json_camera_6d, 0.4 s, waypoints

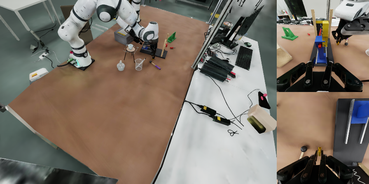R 164 -374 1315, 10 62 78, 34 -75 56, 17. L 39 -554 1372, 72 59 37, -33 76 -56, 45. Camera 876, 7 -58 -81
{"right": {"position": [0.164, -0.374, 1.315], "rotation": [-0.935, -0.212, 0.284, 0.341, -0.754, 0.561], "gripper": 0.017}, "left": {"position": [0.039, -0.554, 1.372], "rotation": [0.611, -0.282, -0.740, -0.332, 0.757, -0.563], "gripper": 0.045}}

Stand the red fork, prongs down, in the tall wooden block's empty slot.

{"right": {"position": [0.161, -0.391, 1.296], "rotation": [-0.934, -0.208, 0.290, 0.342, -0.755, 0.559], "gripper": 0.032}, "left": {"position": [0.065, -0.533, 1.386], "rotation": [0.613, -0.275, -0.740, -0.335, 0.758, -0.559], "gripper": 0.046}}
